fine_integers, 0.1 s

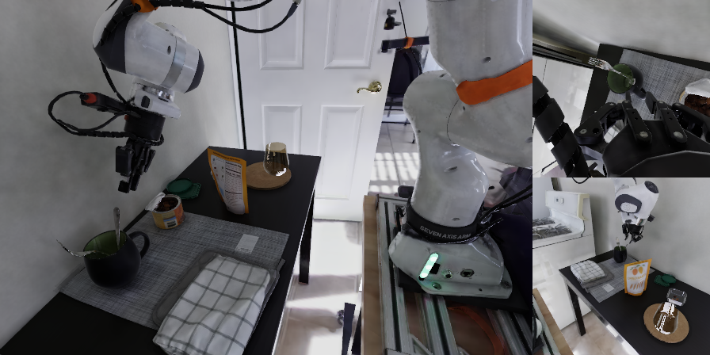R 644 122 202, 18 52 -84, 30 -84 -46, 32. Camera 183 508 534, 28 -80 -54, -95 -31 -4
64436,12182,20159,-25775,-3293,-3422,3200

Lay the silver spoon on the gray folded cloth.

65031,13241,18567,-25531,-2977,-3395,3222
